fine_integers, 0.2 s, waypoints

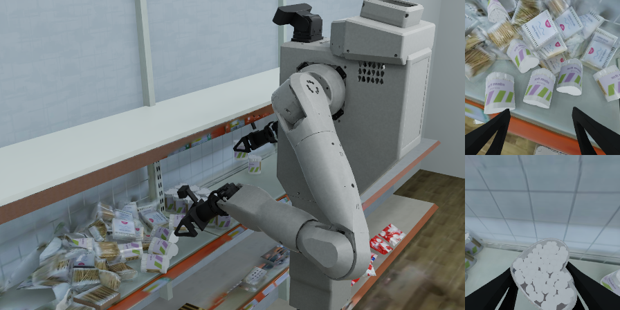R 531 -272 173, 86 17 -47, 15 -98 -8, 50. L 338 315 115, 76 19 -62, 30 -95 7, 76. Camera -678 1473 913, 54 -77 -34, -81 -58 0
53084,-27159,17297,-25706,-1341,-15272,4958,33842,31497,11465,-27287,-4635,-13359,7560

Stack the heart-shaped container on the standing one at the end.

53328,-30570,16605,-26182,-966,-16392,4389,32830,36749,10334,-26578,-6441,-11357,7672
